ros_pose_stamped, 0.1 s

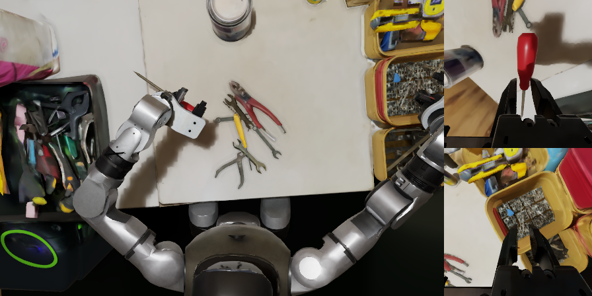R 342 -404 172, 48 -18 -86, -35 -93 0, 17. L 330 140 154, 18 -10 -98, -82 54 -21, 20. Camera 292 -7 874, -9 6 -99, 0 -100 -6
right_pose: {position: {x: 0.3423, y: -0.4042, z: 0.1725}, orientation: {x: 0.948, y: -0.174, z: 0.263, w: 0.048}}
right_gripper: {position: 0.0168}
left_pose: {position: {x: 0.3295, y: 0.1396, z: 0.1541}, orientation: {x: -0.471, y: 0.876, z: -0.087, w: 0.056}}
left_gripper: {position: 0.0201}

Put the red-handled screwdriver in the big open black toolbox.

right_pose: {position: {x: 0.3422, y: -0.4042, z: 0.1725}, orientation: {x: 0.948, y: -0.174, z: 0.263, w: 0.048}}
right_gripper: {position: 0.0177}
left_pose: {position: {x: 0.3404, y: 0.1649, z: 0.1657}, orientation: {x: -0.547, y: 0.827, z: -0.113, w: 0.068}}
left_gripper: {position: 0.0000}
